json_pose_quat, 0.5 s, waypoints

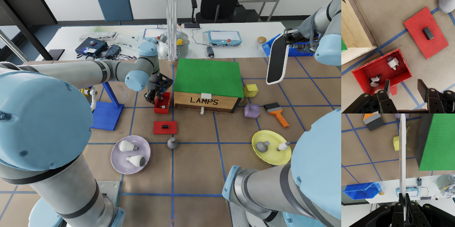R 590 -474 388, 61 -8 -79, 14 99 0, 7. L 524 96 105, 0 0 -100, -84 55 0, 55. Camera 1 -5 750, 55 3 -83, 1 -100 -2
{"right": {"position": [0.590, -0.474, 0.388], "rotation": [0.324, 0.067, 0.944, -0.022], "gripper": 0.007}, "left": {"position": [0.524, 0.096, 0.105], "rotation": [0.001, 0.474, -0.880, 0.001], "gripper": 0.055}}

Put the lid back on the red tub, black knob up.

{"right": {"position": [0.591, -0.474, 0.388], "gripper": 0.000}, "left": {"position": [0.425, 0.056, 0.099], "rotation": [0.001, 0.115, -0.993, 0.002]}}
